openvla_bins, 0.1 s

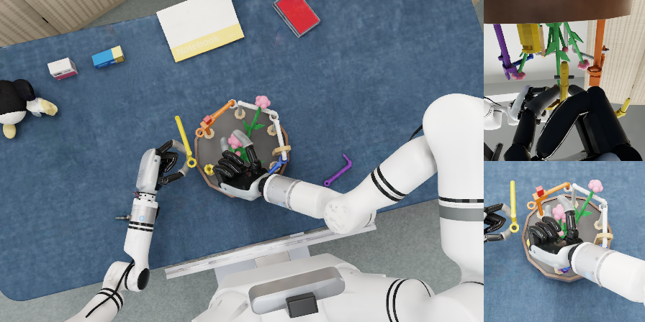R -24 -49 773, -15 -97 18, -51 23 83, 46, tips -23 95 123, -38 135 140, -30 83 79, -44 83 63, -60 81 54. L -130 -12 883, 94 -33 -8, -33 -94 6, 10, tips 15 101 114, 42 112 136, 32 81 77, 43 81 61, 56 86 48. Camera 1008, 0 -10 -99

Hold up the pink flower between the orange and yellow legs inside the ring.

128 128 128 128 128 128 134 128 128 128 128 128 128 128 128 128 128 128 128 128 128 128 133 131 127 128 132 130 0 128 128 128 128 128 128 128 128 128 128 128 128 128 128 128
